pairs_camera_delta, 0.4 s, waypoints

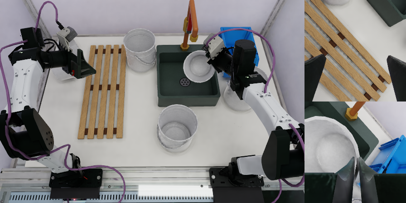R 226 -179 898, -46 -55 70, 67 -73 -14, 5. L -246 -135 875, 72 -22 65, 67 45 -59, 87. Camera 943, -1 -48 -88

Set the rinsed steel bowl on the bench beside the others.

R: position x=-21 y=+5 z=-3 rotation rx=+17.3 ry=+10.4 rz=-14.2 grip=-5 | L: position x=+37 y=-1 z=-41 rotation rx=+7.3 ry=+6.9 rz=+9.1 grip=+1
